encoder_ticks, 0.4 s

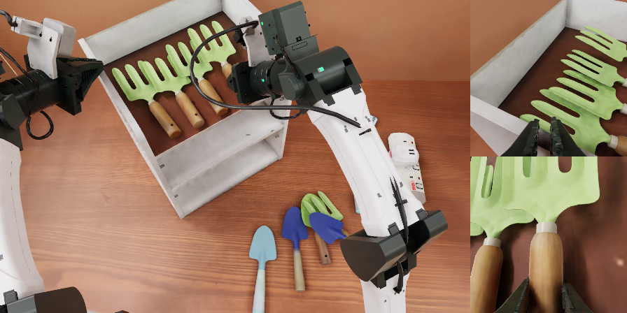R joints 29 122 143 -64 -15 8, 455 43 341, 49 57 -66, 53 -80 -29, 21. L joints 20 90 104 -48 46 26, 420 284 414, 80 -46 -39, -51 -86 -1, 7. Camera 4 7 861, 48 5 -87, 4 -100 -3
2381,3438,3679,1318,1875,2138,21,2280,3074,3229,1506,2567,2349,7

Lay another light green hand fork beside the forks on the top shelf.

2380,3446,3692,1303,1873,2136,35,2280,3084,3234,1495,2566,2350,6
